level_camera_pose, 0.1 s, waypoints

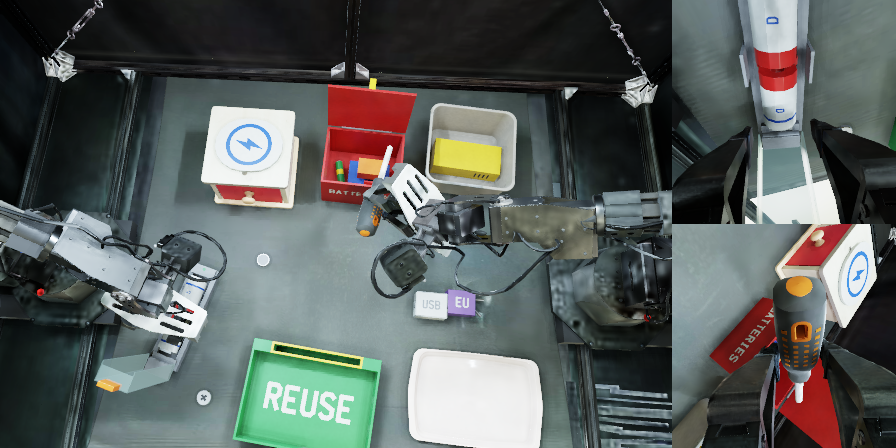R 71 725 264, -60 72 34, -57 -68 46, 29. L -265 848 89, -6 98 -17, 94 0 -34, 44. Camera 923, 1 95 30, 100 -1 0
R518681316440572534443432546029 L434712272494598483594500466044

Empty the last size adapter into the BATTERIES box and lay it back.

R518681316440573533443432546016 L434717272494598483594500465045
